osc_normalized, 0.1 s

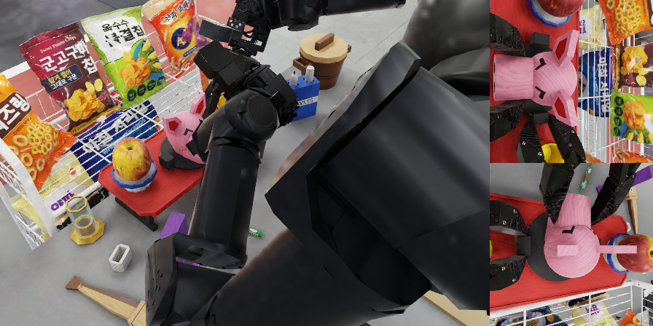R 499 -106 103, 2 57 -82, 100 -4 0, 28. L 464 -35 126, 65 -1 -76, -3 -100 -1, 57. Camera -13 426 726, 44 -55 -71, -78 -62 0

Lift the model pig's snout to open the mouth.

[0.000, 0.000, 0.000, 0.000, 0.000, 0.000, 1.00, 0.006, -0.003, 0.012, -0.008, -0.009, 0.004, 0.65]
